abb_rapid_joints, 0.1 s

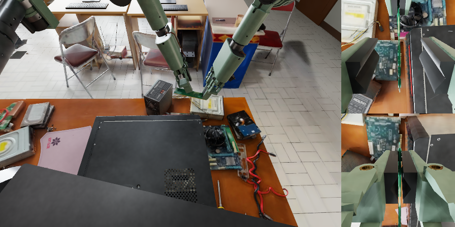R joints 30 84 -39 -67 152 55 129, 551 -32 275, -5 25 -97, -98 -19 0, 3. L joints -14 65 -8 -99 -100 67 -11, 537 38 324, 7 -41 -91, -98 -18 0, 41. Torso joints 597. Base. Head 12 52. Camera 103 12 708, 60 12 -79, 21 -98 1
T_ROB_R: MoveAbsJ [29.7,84.3,-39.3,-67.1,151.8,54.6,129.0], vmax, fine, tool0;
T_ROB_R: g_MoveTo 3.1;
T_ROB_L: MoveAbsJ [-13.5,64.8,-8.5,-98.6,-100.0,66.8,-11.2], vmax, fine, tool0;
T_ROB_L: g_MoveTo 40.8;
Set_torso [596.8];
Set_base [0.0,0.0,0.0];
Set_head [11.9,51.9];

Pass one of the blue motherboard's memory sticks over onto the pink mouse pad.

T_ROB_R: MoveAbsJ [29.6,84.0,-38.0,-67.2,150.8,55.0,130.9], vmax, fine, tool0;
T_ROB_R: g_MoveTo 0.0;
T_ROB_L: g_MoveTo 41.1;
Set_head [11.9,51.8];
